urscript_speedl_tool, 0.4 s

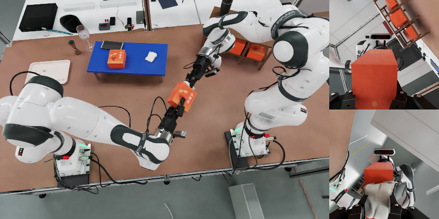R 105 806 520, -50 8 -86, 48 -80 -35, 37. L 58 813 439, 43 -7 90, -49 82 30, 50. Camera 1136, -2 90 43, 100 2 0

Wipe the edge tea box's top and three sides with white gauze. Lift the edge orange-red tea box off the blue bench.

speedl(in_tool([-0.076, 0.000, 0.000, 0.00, 0.00, 0.00]), a=5) # right
rq_move(255) # right
speedl(in_tool([-0.001, 0.001, 0.000, 0.00, 0.00, 0.00]), a=5) # left
rq_move(227) # left
